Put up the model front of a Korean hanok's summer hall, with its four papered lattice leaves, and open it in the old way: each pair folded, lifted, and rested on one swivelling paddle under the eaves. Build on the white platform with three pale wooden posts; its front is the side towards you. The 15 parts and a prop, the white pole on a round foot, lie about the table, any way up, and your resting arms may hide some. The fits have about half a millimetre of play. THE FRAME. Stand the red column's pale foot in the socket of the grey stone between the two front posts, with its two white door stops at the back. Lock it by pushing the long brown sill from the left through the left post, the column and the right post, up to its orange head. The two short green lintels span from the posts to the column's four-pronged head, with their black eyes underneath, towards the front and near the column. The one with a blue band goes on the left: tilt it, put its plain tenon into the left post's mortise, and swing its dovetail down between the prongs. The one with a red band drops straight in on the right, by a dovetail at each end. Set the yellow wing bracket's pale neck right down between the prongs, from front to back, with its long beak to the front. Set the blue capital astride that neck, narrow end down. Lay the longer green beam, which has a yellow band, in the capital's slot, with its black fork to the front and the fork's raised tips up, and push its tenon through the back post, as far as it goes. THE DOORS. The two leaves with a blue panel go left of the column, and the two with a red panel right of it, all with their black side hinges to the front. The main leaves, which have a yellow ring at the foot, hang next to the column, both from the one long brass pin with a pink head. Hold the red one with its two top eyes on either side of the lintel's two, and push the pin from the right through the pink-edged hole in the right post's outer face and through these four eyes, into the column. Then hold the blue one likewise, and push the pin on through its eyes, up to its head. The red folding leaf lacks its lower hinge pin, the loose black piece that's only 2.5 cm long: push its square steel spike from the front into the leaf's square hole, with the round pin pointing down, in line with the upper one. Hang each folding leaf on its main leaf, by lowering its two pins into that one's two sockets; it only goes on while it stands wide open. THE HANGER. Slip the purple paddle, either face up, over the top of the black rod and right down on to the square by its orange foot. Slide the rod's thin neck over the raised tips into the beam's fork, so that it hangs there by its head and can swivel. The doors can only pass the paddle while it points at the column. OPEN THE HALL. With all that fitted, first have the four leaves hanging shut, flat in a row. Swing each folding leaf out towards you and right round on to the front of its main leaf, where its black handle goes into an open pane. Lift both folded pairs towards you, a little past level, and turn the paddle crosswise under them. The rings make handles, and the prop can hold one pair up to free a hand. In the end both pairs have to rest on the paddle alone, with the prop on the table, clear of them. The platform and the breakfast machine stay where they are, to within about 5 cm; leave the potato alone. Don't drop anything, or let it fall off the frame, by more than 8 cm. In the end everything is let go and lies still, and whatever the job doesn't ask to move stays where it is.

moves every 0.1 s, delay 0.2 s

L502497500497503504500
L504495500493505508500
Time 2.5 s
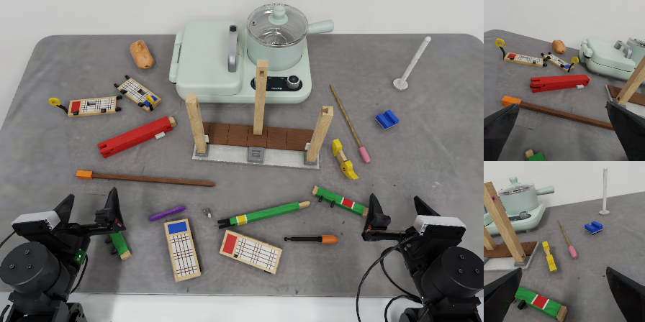C560 R574648313495524597598518501091 L427647316505521598597474501091

L507488502491509512492
L508487504490512515492
L510485513485519519486
L512483521481525523490
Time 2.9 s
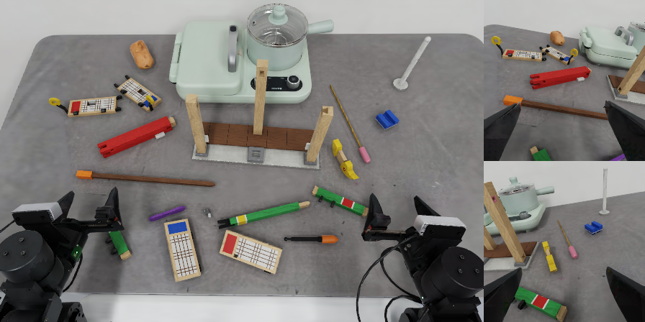C560 R574648313495524597598518501091 L428645316508532594599484497086

L513487537481533523484
L511495548481537521488
L507509555484539515484
L503518557488539510489
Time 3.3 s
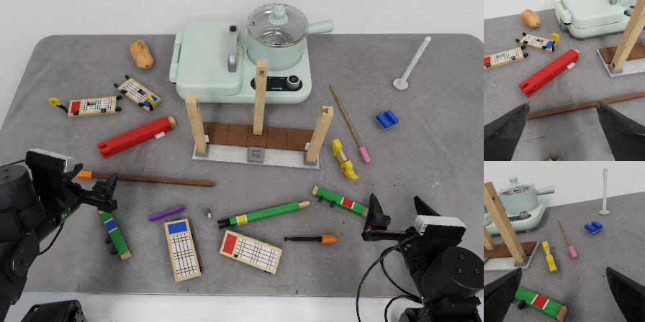C560 R574648313495524597598518501091 L431641327523559577595504468067

L500530553492536505490
L499536548495533501495
L498540540497528497500
L497540533498524495500
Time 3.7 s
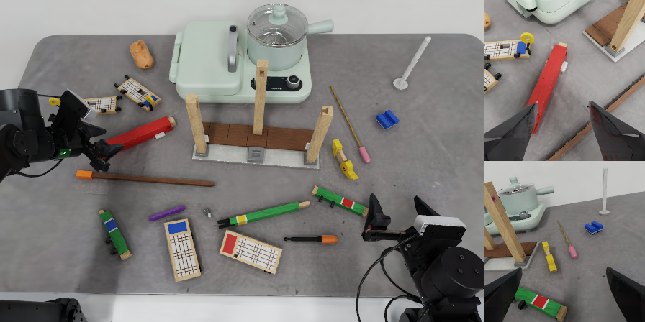C560 R574648313495524597598518501091 L430650349544574551571506430051

L499530521499517495500
L501521512500512495500
L504509505501507496500
L504504501500504496500
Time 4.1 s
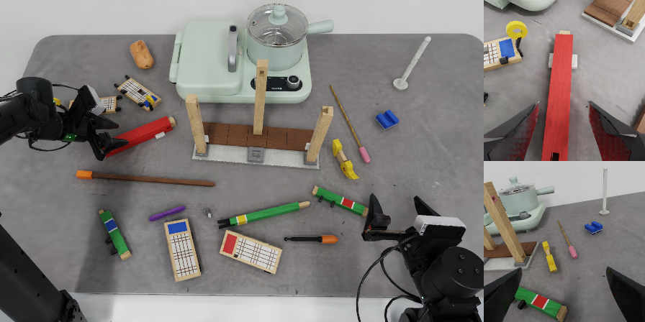C560 R574648313495524597598518501091 L428665362558574535551501414050

L504501500500503497500
L503501500500502497500
L503502500499502497500
L503502500499502497500
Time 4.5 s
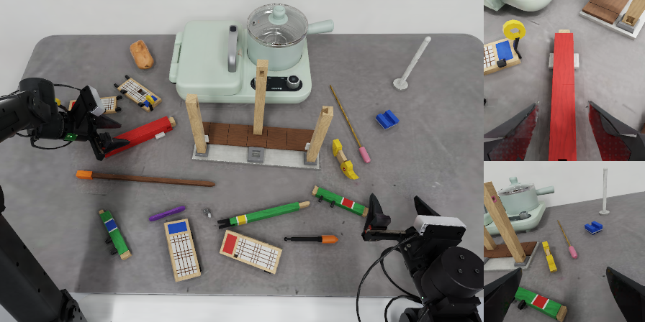C560 R574648313495524597598518501091 L428666362559573534549501413050

L504502499499502497500
L504501499
L504500499
L504500499
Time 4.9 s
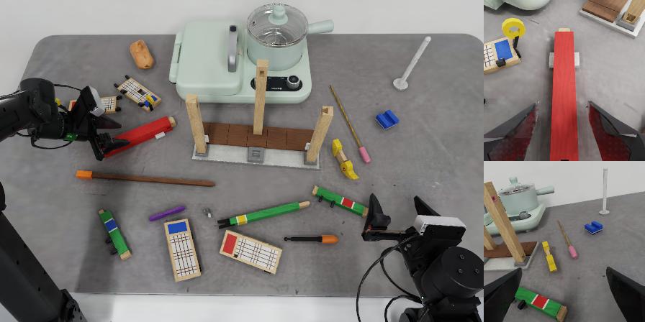C560 R574648313495524597598518501091 L428666363560573533548501412050

L504500499
L504500499
L504500499
L503500499
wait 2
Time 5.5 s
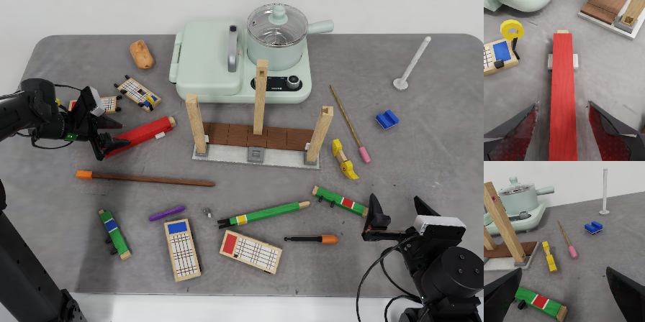C560 R574648313495524597598518501091 L429666362562572533547500412050

hold
hold
L506506504
L511511508501500499500
L514514510
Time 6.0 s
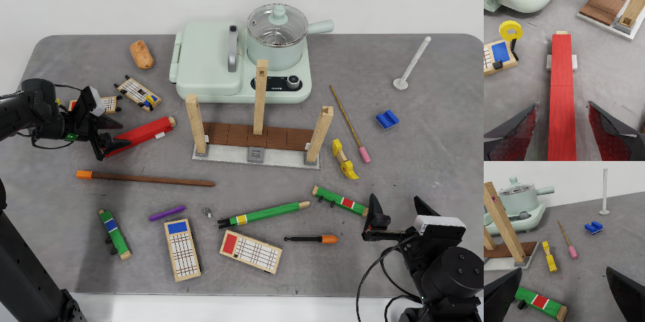C560 R574648313495524597598518501091 L429667363562571532547499412050

L513515509
L510513507
L507511505
L502507503499499501464
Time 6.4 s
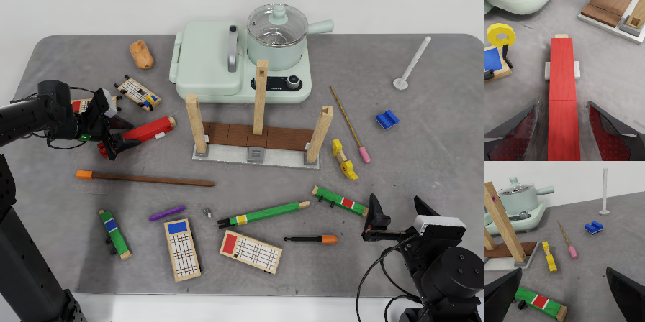C560 R574648313495524597598518501091 L435672366563570532546500411050

L500504501499499501464
L498502500499498501478
L498501501500498501487
L498502501500499501487
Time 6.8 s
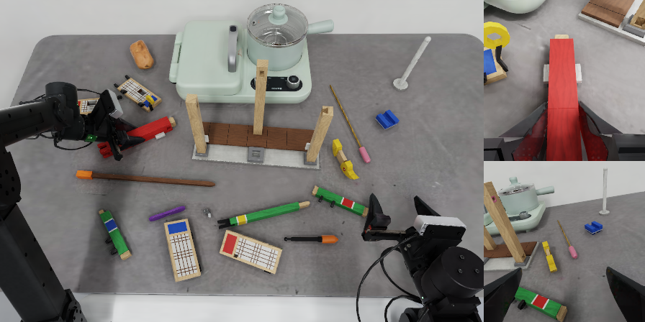C560 R574648313495524597598518501091 L436673366564570532546499411028

L498501500500499501487
L498489500
L498476500
L500463491
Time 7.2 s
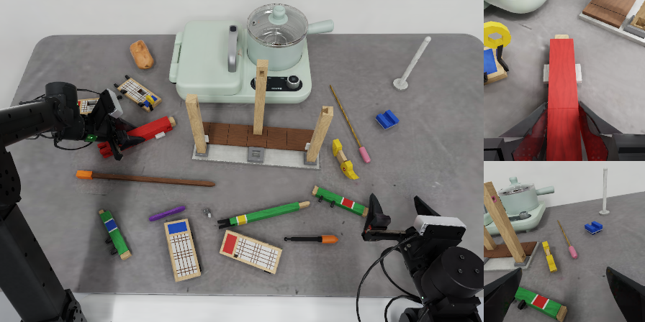C560 R574648313495524597598518501091 L436673366564570532546499411028

L501458483
L506458466500501502490
L509459453500502503490
L514461445502505506490
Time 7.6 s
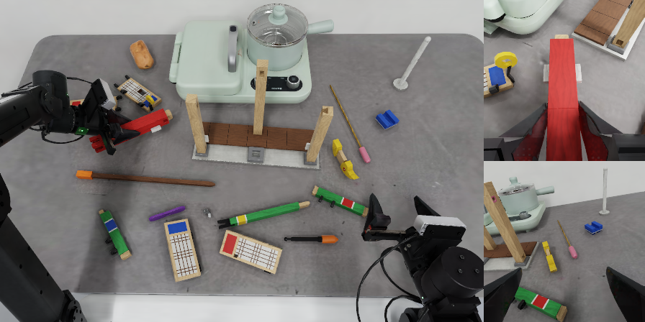C560 R574648313495524597598518501091 L436660362563570533546500411028

L518464443503508509490
L521471441505513514490
L522476439507516517490
L521482443511523523490
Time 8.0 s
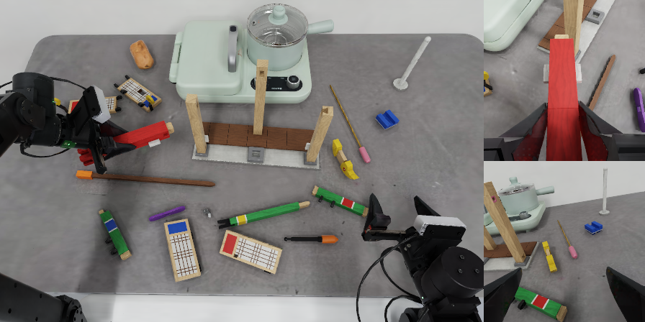C560 R574648313495524597598518501091 L444643339559575529536508407028

L519485448514529528490
L516488465517532530490
L512489479519533531490
L513486497521533530490
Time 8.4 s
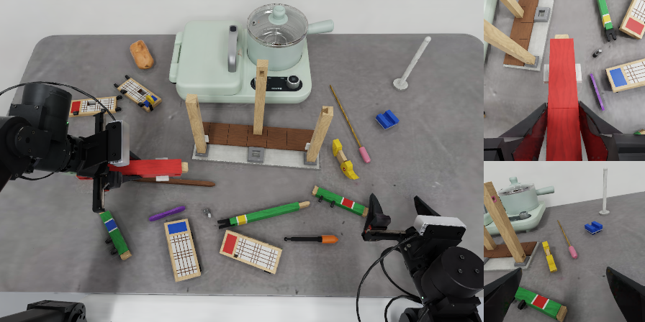C560 R574648313495524597598518501091 L453637319544586524496529404028

L515482508523533529490
L522482520524533529490
L527482528525533529490
L538483537526532528490
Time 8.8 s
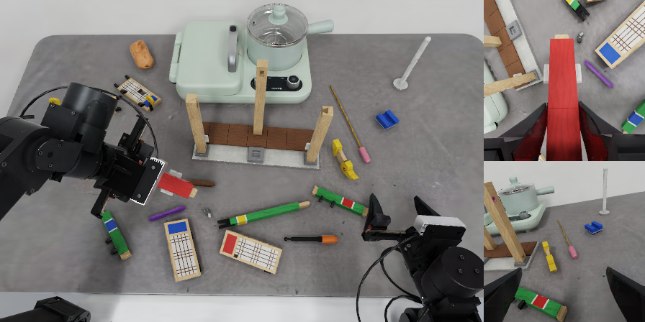C560 R574648313495524597598518501091 L461632320524592532443540428028

L545483542526531527490
L551490544524528524490
L553494544523525522490
L554503543520521520490
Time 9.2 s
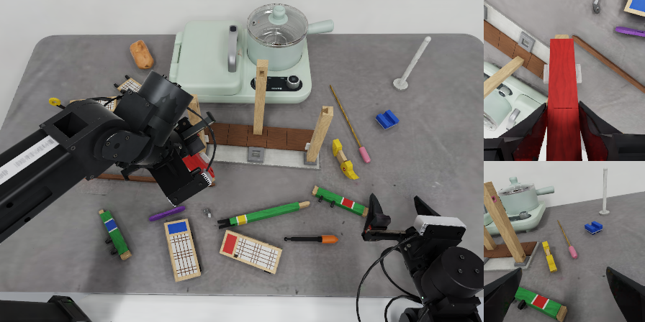C560 R574648313495524597598518501091 L479629333513586550409530471028

L553508543519518519490
L547516540517514517490
L541519537515512515490
L527519528512507510490
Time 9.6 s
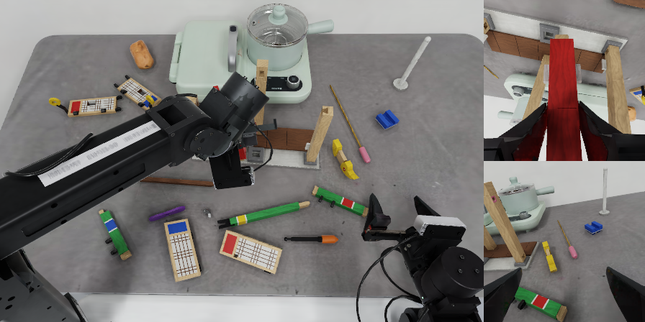C560 R574648313495524597598518501091 L498634345509579561401513498028

L516517520509504507490
L506512513506501503490
L501512508504499502490
L497506505504498501490
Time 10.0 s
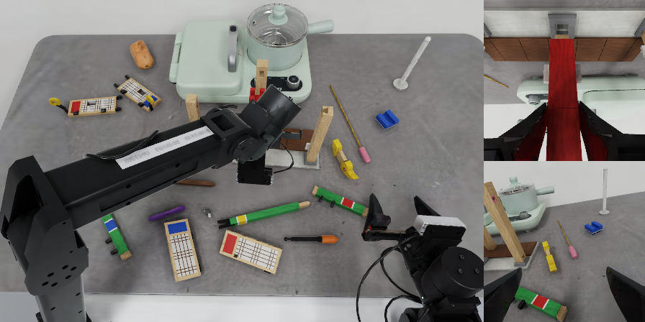C560 R574648313495524597598518501091 L509644353508573567401501511028

L497501505504498500490
L497498505504498500490
L497497504503498500490
L496497504503498501490
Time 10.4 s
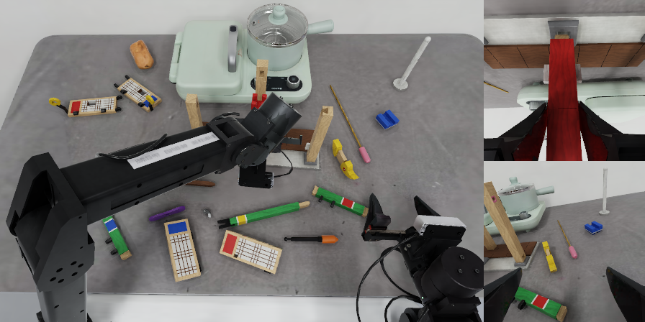C560 R574648313495524597598518501091 L509647353508573568401501511028

L496498504503497501490
L496497504503497501490
L496497504503498501490
L497497504503498500490
L497496504503498500490
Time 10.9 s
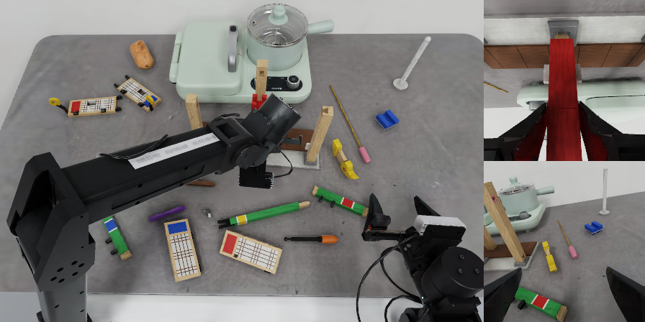C560 R574648313495524597598518501091 L509648353508573568401500511028

L497496504503498500490
L497496504503498500490
L497496504503498500490
L497495504502498501490
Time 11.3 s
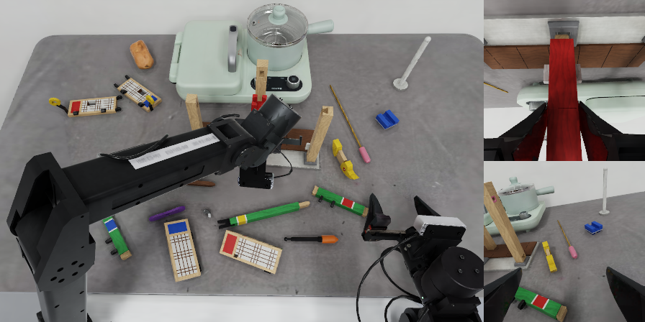C560 R574648313495524597598518501091 L509648353508573568401500511028

L497495503502498501490
L496496503503498501490
L497496504503498500490
L497495504503498500490
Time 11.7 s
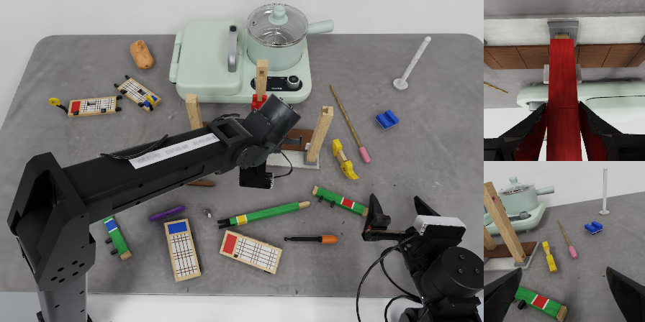C560 R574648313495524597598518501091 L509648353508573568401500511028

L497495504503498500490
L497495504503498500490
L497493504503496501490
L497492504504495502490
L497493504504496501490
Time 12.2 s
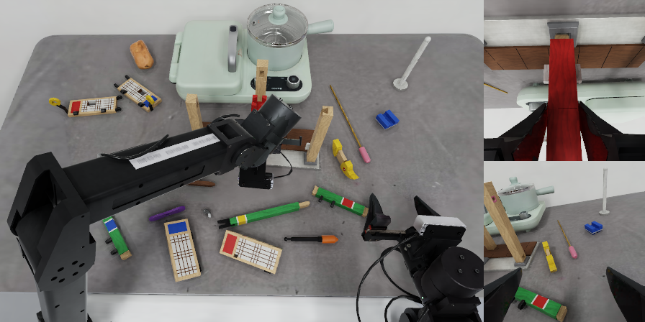C560 R574648313495524597598518501091 L509648353508573568401500511028

L497495503503497501490
L496499504503497500490
L496502504503497500490
L497505504503497500490
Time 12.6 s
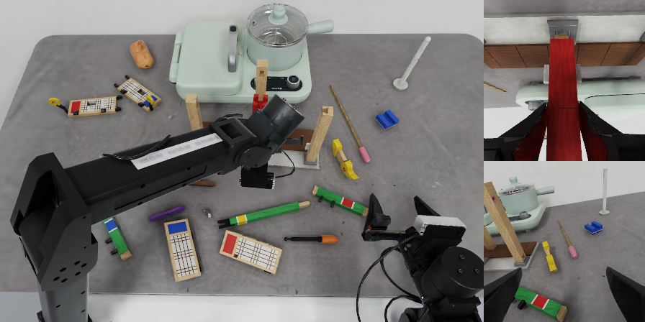C560 R574648313495524597598518501091 L509648353506572569401499510028

L497505504503497500490
L497506504503497500490
L497506504502497500490
L498507503
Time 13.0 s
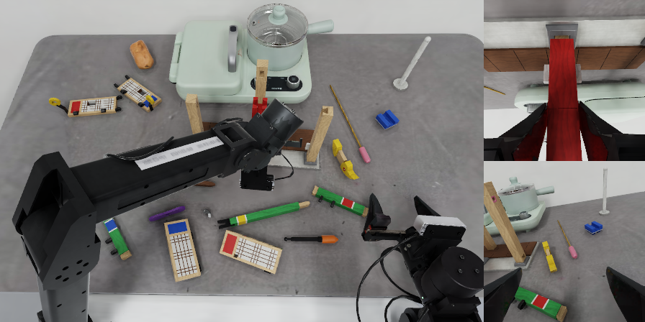C560 R574648313495524597598518501091 L509650353505572569400498509028

L498506503
L498504503
L497503503
L497503503
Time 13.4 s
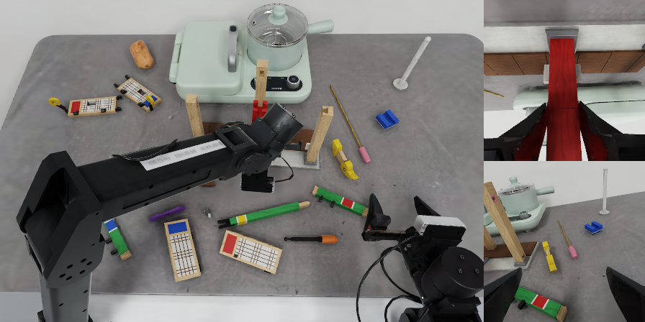C560 R574648313495524597598518501091 L509652353505571570400498509028

L497503503
L497503503
L497503503
L497503503
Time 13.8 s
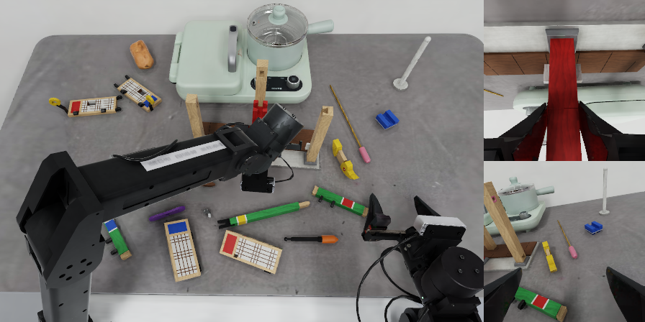C560 R574648313495524597598518501091 L509652353505571570400498509028

L497503503
L497503503
L497503503
L497503503
L497503503
L497503503
L498501502500499500514
L499499501500499500514
L499499501500499500511
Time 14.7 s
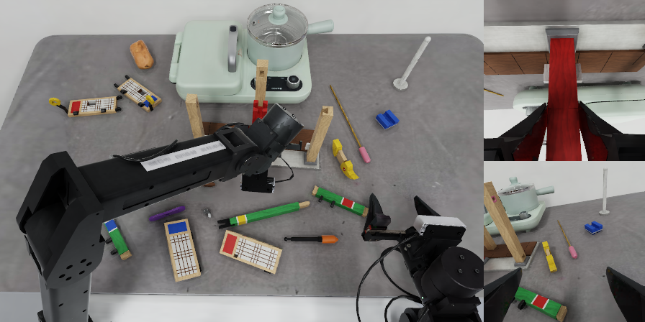C560 R574648313495524597598518501091 L509652353505571570400498509030

L499497501
R494494499498500501500 L498489492
R487488498495500503500 L497481484
R483477498494500503493 L497473478
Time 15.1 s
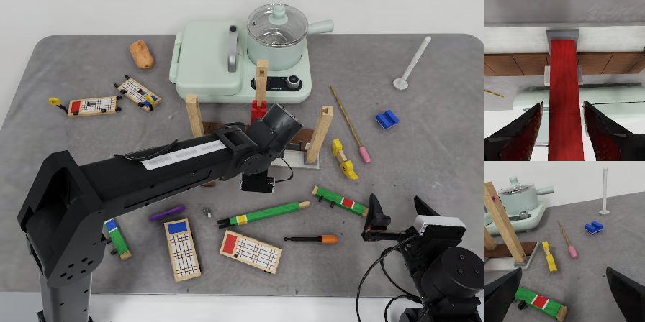C560 R573649313494525597598518501091 L509653353505572569400498509041

R482466499495500502493 L496472477
R473459501494496499489 L490475477500496498500
R465452503494493497492 L486477478499493496500
R457450506495490494490 L474484483497485486500
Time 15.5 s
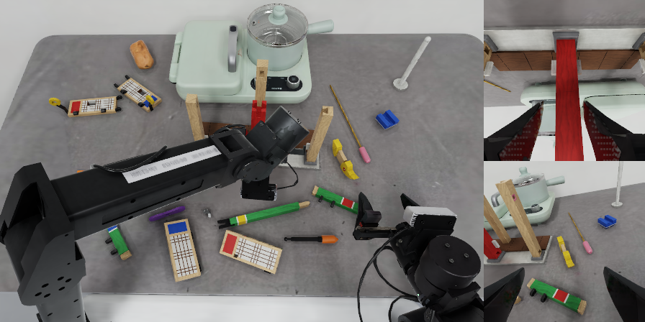C560 R563641313488536593598519505082 L509644344506572569400500509041

R453453507496488493493 L465492486494478478500
R447459508496486492491 L458493487492471469500
R443463509497485492494 L458490485492468464500
R439469509497483491492 L458487483493467462500
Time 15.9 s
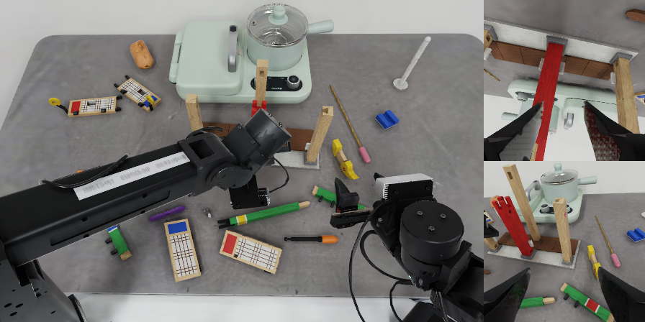C560 R544625315476544586597511522070 L497640338508576565404523485041

R438474508498483491494 L459485483493467461500
R435481506498481491492 L459486484493467461500
R433485506498481492494 L460486484493467461500
R431492505498480492492 L460488484492467461500
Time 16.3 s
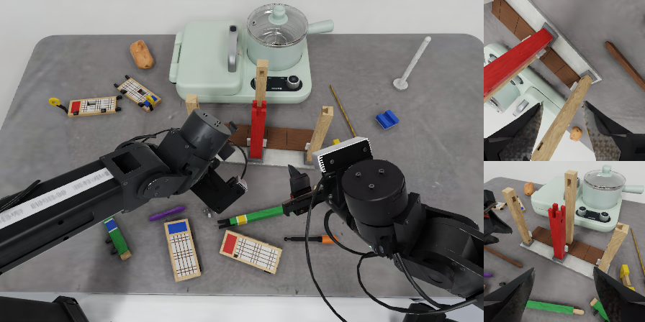C560 R521618318463553577590500543060 L480636331517576562437557447041

R431496504498480493494 L459488485492467460500
R431503504497479493492 L459490485491468460500
R431507504497479494495 L459490485491468461500
R433514504497478494492 L459492484491468462500
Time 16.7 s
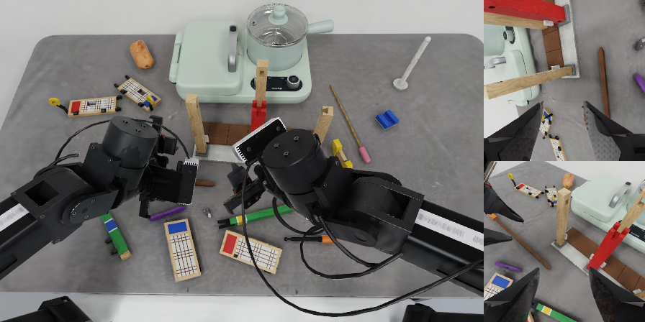C560 R495619320452561563576494565051 L464633326527573563495566425041

R434519504497478495494 L458494484490468462500
R437525505497477496491 L458494483489469462500
R439530506497477497494 L459493483490469462500
R443535508497477499491 L463492483491471464500
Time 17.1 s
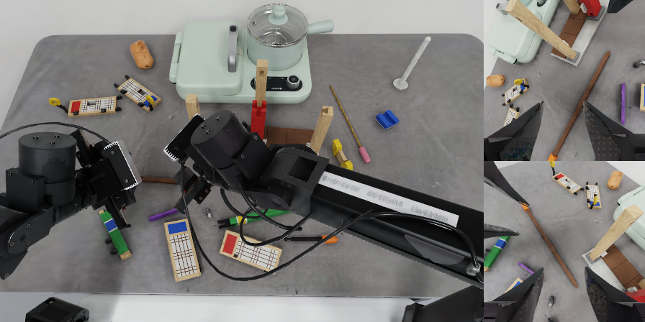C560 R471628321443569545555492583041 L446631320532567567554545429041

R448539511497478500494 L467491483493473466500
R456545515497478501500 L476491486495480473500
R462548518498478502500 L484492489497485480500
R475547521498481503500 L493494494499493489500
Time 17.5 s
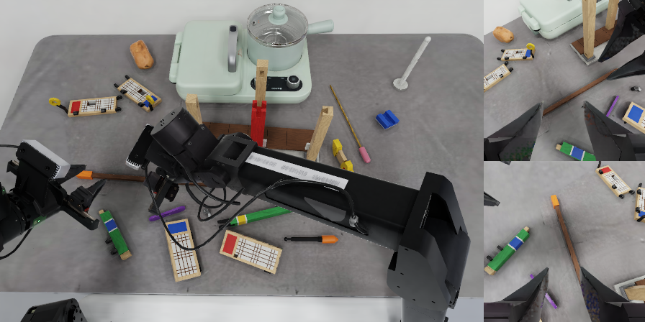C560 R455643324436572526534496594033 L433629316534561572585513449041

R484544522499484504500 L498495498501497496500
R492529519500489504500 L501496499
R496518515500493503500 L500496500
R496505509501496503500 L499496500
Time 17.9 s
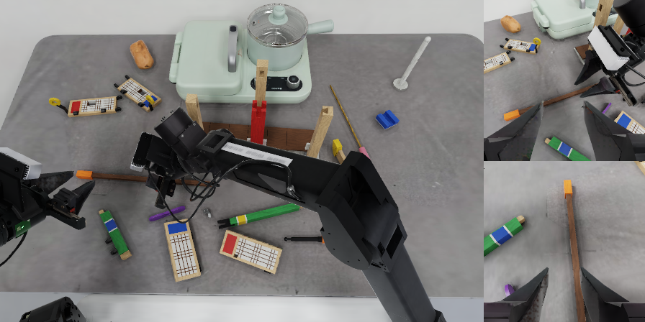C560 R449665332432573508513501599033 L431628314535558574590499457041

R495500505501497503500 L499497500
R495499502 L499497500
R495501502 L499496500
R496502502 L499496500
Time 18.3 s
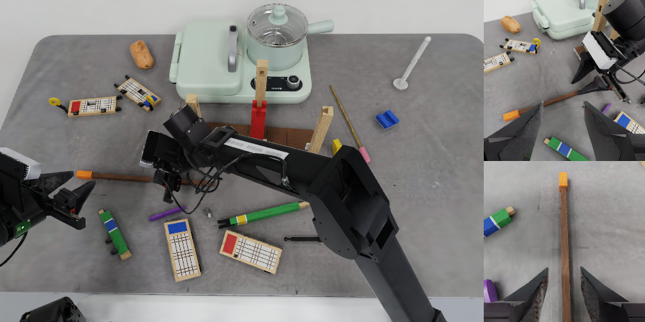C560 R449666335430571507510501599033 L431628313535558574590499457041

R496503502 L499496500
R496501502 L499497500
R496501502 L499496500
R496500501 L499497500
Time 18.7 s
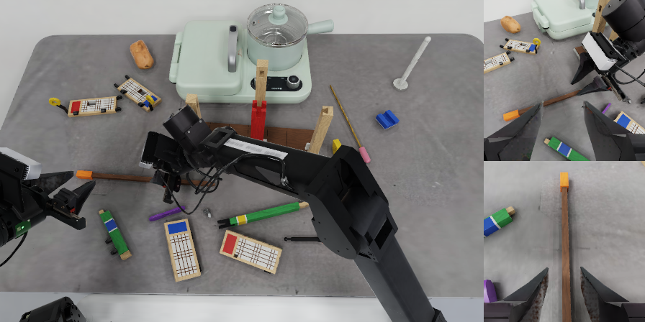C560 R449666335430571506510500600033 L431627313535558574590500457041

R496500501 L499497500
R496500501 L499497500
R496500501 L499498500
R496500501 L499497500
R496500501 L499498501
R497499501
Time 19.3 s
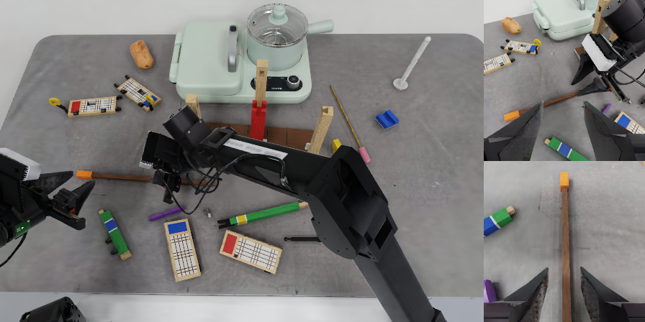C560 R449667335430571506509501600033 L431627313535557574590500457041

R498498501
R498499501
R498499501 L499498501
hold
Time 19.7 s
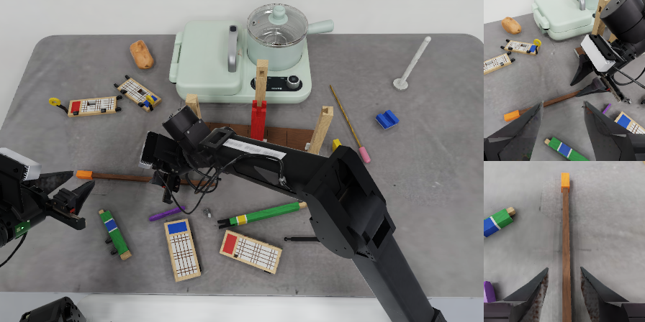C560 R448667335430571506509501600033 L431627313535557574591500457041

hold
hold
hold
hold
